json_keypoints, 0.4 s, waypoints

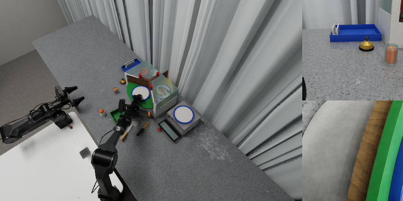R 443 12 70, 72 45 -53, 45 27 85, 94. L 177 312 93, 100 -5 -6, -5 -100 0, 100. Camera 111 -516 1065, 34 41 -84, 77 -64 0
{"right": {"points": [356.4, -42.0, 133.4, 417.1, -3.2, 21.7, 468.3, 28.1, 118.8]}, "left": {"points": [57.5, 318.0, 99.5, 174.1, 252.1, 92.9, 180.1, 371.8, 92.9]}}

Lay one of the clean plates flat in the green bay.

{"right": {"points": [349.3, -46.4, 154.2, 406.7, -9.8, 40.0, 460.8, 23.4, 135.1]}}
